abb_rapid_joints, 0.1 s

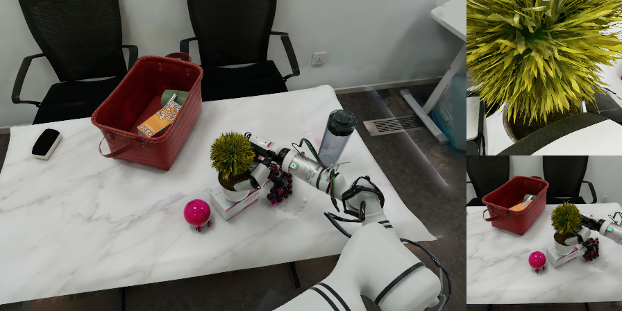R joints -9 -57 -70 94 112 -38 -22, 362 -187 165, 48 74 -48, 81 -58 -9, 74, tips 47 38 153, 45 139 164, 17 89 88, 0 92 82, -18 95 79. Camera 117 220 849, 31 -53 -79, -86 -51 0
MoveAbsJ [-8.7,-57.1,-70.1,93.7,111.9,-37.6,-22.1], vmax, fine, tool0;
g_MoveTo 74.3;
Set_thumb [46.6,38.4,152.9];
Set_index [45.4,138.9,164.1];
Set_middle [17.2,88.7,87.7];
Set_ring [-0.1,91.8,82.0];
Set_little [-18.3,95.2,78.6];

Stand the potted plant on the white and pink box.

MoveAbsJ [-8.5,-55.4,-67.5,91.2,114.3,-40.7,-23.1], vmax, fine, tool0;
g_MoveTo 84.0;
Set_thumb [46.7,37.2,152.7];
Set_index [45.7,140.2,164.1];
